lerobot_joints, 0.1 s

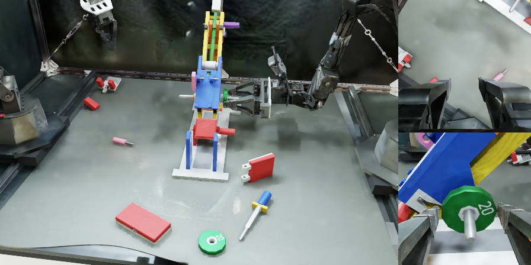R joints -35 26 53 -36 -80 5, 139 -51 101, -1 100 -2, 100 1 0, 54. L joints 31 -30 31 3 73 -5, 146 256 232, 15 -21 -97, -83 -56 0, 35. Camera -745 -87 587, 82 11 -56, 13 -99 0
{"right_j1.pos": -35.5, "right_j2.pos": 25.6, "right_j3.pos": 53.2, "right_j4.pos": -36.4, "right_j5.pos": -79.5, "right_j6.pos": 5.2, "right_grip.pos": 80, "left_j1.pos": 30.5, "left_j2.pos": -29.6, "left_j3.pos": 30.6, "left_j4.pos": 3.4, "left_j5.pos": 72.9, "left_j6.pos": -5.0, "left_grip.pos": 52}

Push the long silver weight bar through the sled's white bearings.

{"right_j1.pos": -35.4, "right_j2.pos": 25.5, "right_j3.pos": 53.5, "right_j4.pos": -35.8, "right_j5.pos": -79.6, "right_j6.pos": 5.0, "right_grip.pos": 100, "left_j1.pos": 30.5, "left_j2.pos": -29.6, "left_j3.pos": 30.6, "left_j4.pos": 3.4, "left_j5.pos": 72.9, "left_j6.pos": -5.0, "left_grip.pos": 54}
